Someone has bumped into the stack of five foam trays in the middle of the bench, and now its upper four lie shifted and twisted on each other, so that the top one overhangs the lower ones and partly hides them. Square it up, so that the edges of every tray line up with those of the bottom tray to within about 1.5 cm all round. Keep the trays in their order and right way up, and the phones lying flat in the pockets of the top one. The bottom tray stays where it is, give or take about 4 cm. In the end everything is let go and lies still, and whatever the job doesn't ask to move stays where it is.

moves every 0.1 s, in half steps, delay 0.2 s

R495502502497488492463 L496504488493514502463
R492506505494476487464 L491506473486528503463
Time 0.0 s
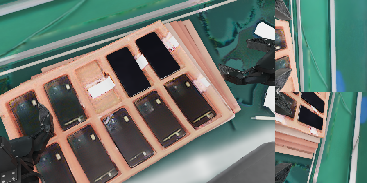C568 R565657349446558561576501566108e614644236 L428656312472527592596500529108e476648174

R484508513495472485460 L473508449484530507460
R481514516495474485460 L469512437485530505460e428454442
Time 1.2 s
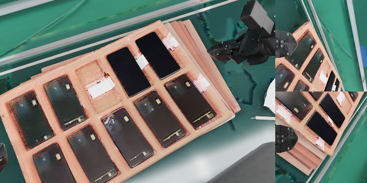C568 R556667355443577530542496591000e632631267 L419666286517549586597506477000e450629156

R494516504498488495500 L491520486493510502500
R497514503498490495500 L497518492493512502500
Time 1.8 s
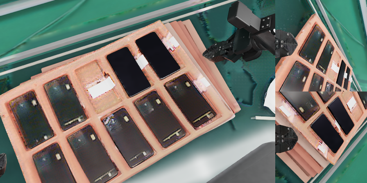C568 R555673355446582519528496596000e635626275 L418673281531556577591505460000e441624158

R500510500495484492500 L499512497490520503500
R500512500494478487500 L499514497489526502500
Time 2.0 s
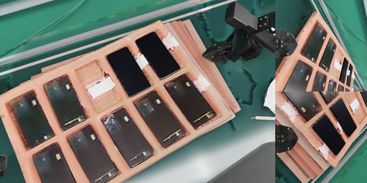C568 R555674355447583516524496597000e636624277 L418674280534558574590505456000e438623159

R501508503498482489500 L496510500490520503500
R501502503500492496500 L495506502495508502500
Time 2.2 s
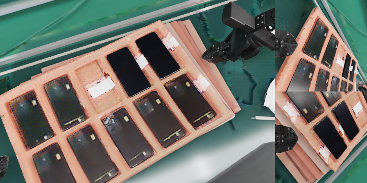C568 R554675355449585511518498598000e636621280 L418675280539561569586503448000e435622162

hold
hold
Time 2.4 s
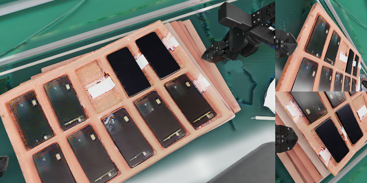C568 R554676355451587508512498599000e636619283 L418676280542563565583503444000e431620164

hold
hold
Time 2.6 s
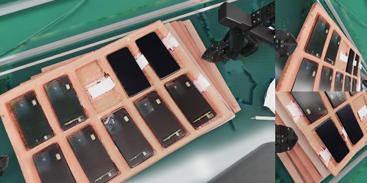C568 R555676355451587508512498599000e636619284 L418676280542563565582503443000e431620165

R493528502498490495500 L503530497496510500500
R487558501494478487500 L506560496489520502500
R489556500494480487500 L503554497491516501500
R487526499498492495500 L509524505497508501500
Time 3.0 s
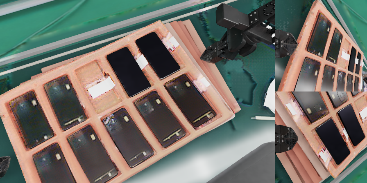C568 R554679355453588504507499600000e635618286 L418680280545565561579502439000e430620167

R484508496 L513508509
R478500485499498502500 L523496513501502498500
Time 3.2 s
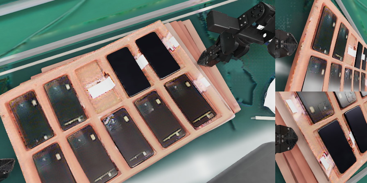C568 R553684355456590500501501600000e634618289 L418685279548567557576500435000e428621170

R472496478498494506500 L527488515504504495500
R471492480498494506500 L527484515506504496500
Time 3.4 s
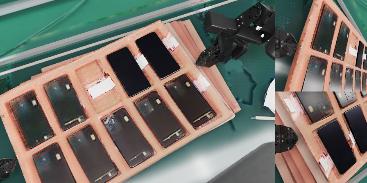C568 R551685355456590500501501600000e633618289 L420686280548567556576500435000e428621170

R466488476497492507500 L534478517508504495500
R468482477497492507500 L534470517508506495500
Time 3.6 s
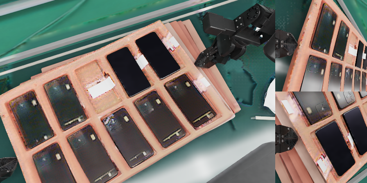C568 R551684354456590500501501600000e633619289 L420686280548568556576500435000e428621170

R468476477497492507500 L532464517508506495500
R479476483497494507500 L539466532508508495500
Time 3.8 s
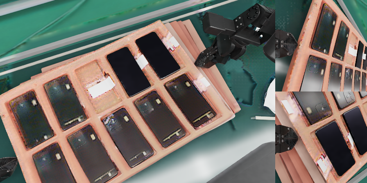C568 R551684354456590500501501600000e633619289 L420686280548568556576500435000e428621170

R491480490497496507500 L545470545508512495500
R499486491497498507500 L549472555508514495500
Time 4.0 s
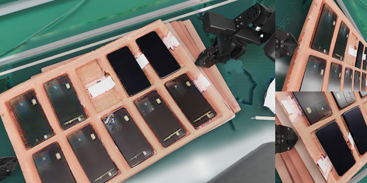C568 R551684354456590500501501600000e633618289 L420685281548567556576500435000e428621171

R499490487495498509500 L549476555507512494500
R488496482495494509500 L539484539507510494500
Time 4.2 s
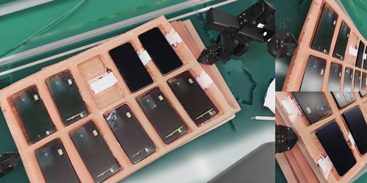C568 R554683356457590502503500600000e634618289 L422684285549567555575500434000e427622173

R478502479497492507500 L533490521507508494500
R485506483499494504500 L515498506503504497500
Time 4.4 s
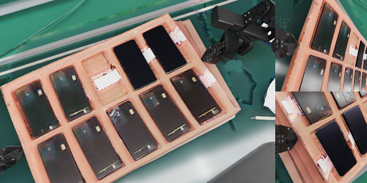C568 R556683357457590502505500600000e634617288 L423684288550568555574500433000e427623176

R496506494499498502500 L504502501503500499500
R505506504499498497500 L496502500506500496500
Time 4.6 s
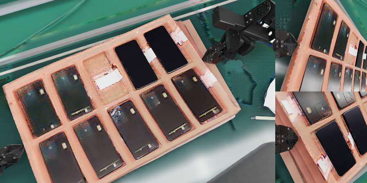C568 R557684357457590502505500600000e635617288 L423685289550568554573500432000e427624177

R512508507500498496500 L493508497507500494500
R519510512500498494500 L489512496507498494500
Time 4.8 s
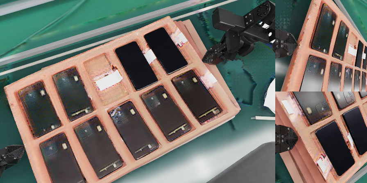C568 R557684357456590502504500600000e635617288 L423686288551567554573500432000e427624177

R515508510 L490508498
R507510505500498496500 L494510498503500497500
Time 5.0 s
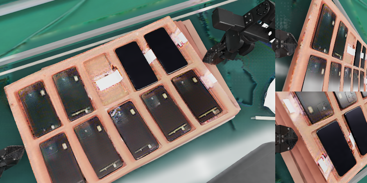C568 R558685358458591501503500600000e635617288 L423686288552564556573500432000e427625177

R502512501 L500512500503500497500
R498512499500498496500 L502516501504500495500
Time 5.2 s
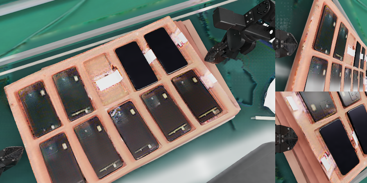C568 R560686359459591501503500600000e635616289 L422687288553563557573500432000e428626178

R498512499 L501514503
R498512499501498498500 L499514502503498497500
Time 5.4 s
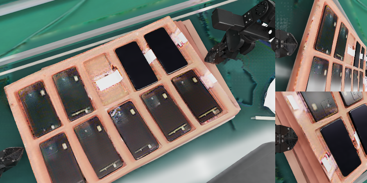C568 R560687359460592500502500600000e634616290 L422689288553562558573501432000e429627178

R500512500501498496500 L501512503503500497500
R498508499 L502508501
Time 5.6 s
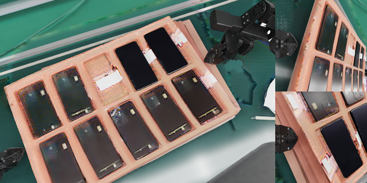C568 R560688359461592500502500600000e634617290 L422690288554561558573500432000e429628179

R496504499
hold
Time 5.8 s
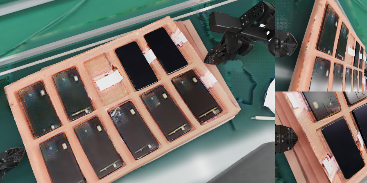C568 R560689359463593500501500600000e634617290 L422691288555560559573500432000e430628180

hold
hold
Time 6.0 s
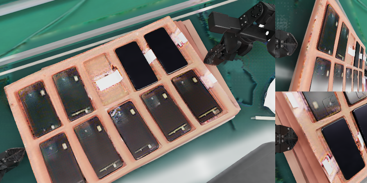C568 R560689359463593500501500600000e633617290 L422691288555559559573500432000e430629180

R488502491 L512502507
R476502484 L521504512
R466498476497498503500 L528496515503502497500
R466494478495496507500 L529488513506504496500
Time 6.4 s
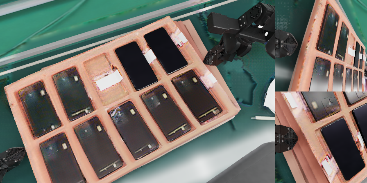C568 R558689358463593501501500600000e633617290 L423692289555559559573500432000e430629180

R466490478497492507500 L530482516506504496500
R459486473496490509500 L538474519508506495500
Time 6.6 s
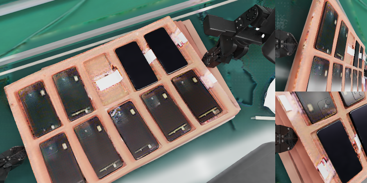C568 R557689357463593500502500600000e632618290 L424692289555559559573500432000e430629180

R461480474496492509500 L536468518508506495500
R500500500500500500500 L500500500500500500500
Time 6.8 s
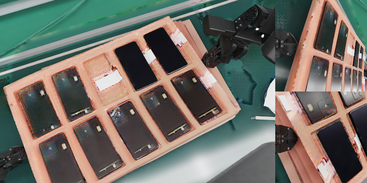C568 R556689357463593500502500600000e632618290 L424692289555559559573500432000e431629180

R500500500 L500500500
R497498497 L504508501
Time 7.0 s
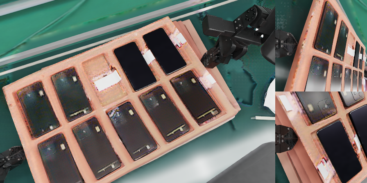C568 R556689356463593500502500600000e632619290 L424692289554560559574500432000e431629180

R497498497 L504506501
R497498497 L504506501
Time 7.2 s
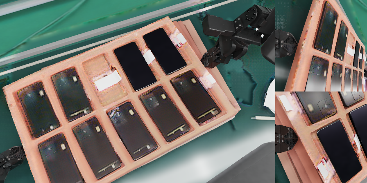C568 R556689356463593500502500600000e632619290 L424692289554560559573500432000e431629180

R495498496 L504502501
R495498496 L504502500
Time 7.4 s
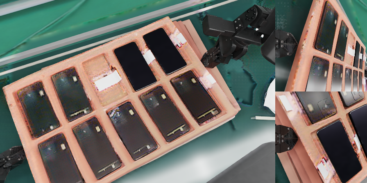C568 R556689356463593500502500600000e632618290 L424692290554560559573500432000e431630180

R490498494499498502500 L510498502501502496500
R487498491499496504500 L514496503
R483496489497496503500 L516496504503502497500
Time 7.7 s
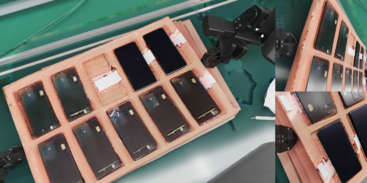C568 R556689356463593500501500600000e632618290 L424692290554559559573500432000e431630180

R481496488497496503500 L518494503
R478496485498494506500 L521492506504502495500
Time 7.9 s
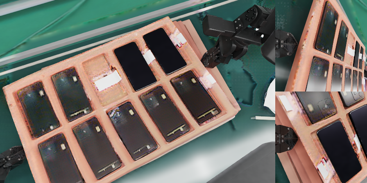C568 R556689356463593500501500600000e632618290 L424692290555559559573500432000e431630180

R475494482497494507500 L525490507504504495500
R469494480495494507500 L527488508504506495500
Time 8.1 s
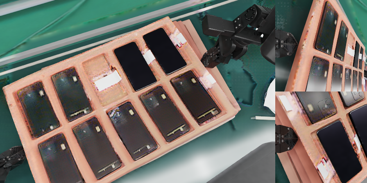C568 R556689356463593500501500600000e632618290 L424692290554559560574500432000e431630180

R471494480495494507500 L527488508504504495500
R471494480497494507500 L527488508504504495500
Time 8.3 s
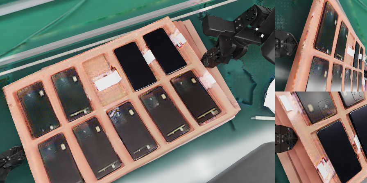C568 R556689356463593500501500600000e632618290 L424692290554559560574500433000e431630180

R471494480497494507500 L527488508504504495500
R471494480497494507500 L527488508506506496500
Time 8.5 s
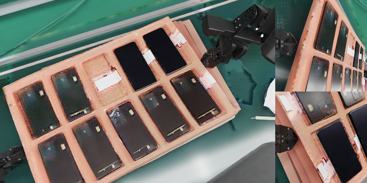C568 R556689356463593500501501600000e632619290 L424692290554559560574500433000e431630180

R471494480495494507500 L527488508506506496500
R471494480495494507500 L527488508504504495500
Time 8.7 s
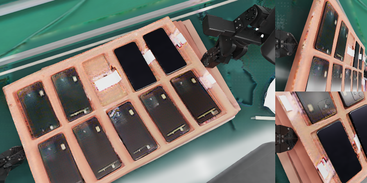C568 R556689356463593500501500600000e632619290 L424692290554559560574500433000e431630180

R471494480497494507500 L527490508504504495500
R471494480498494506500 L527488508504504495500
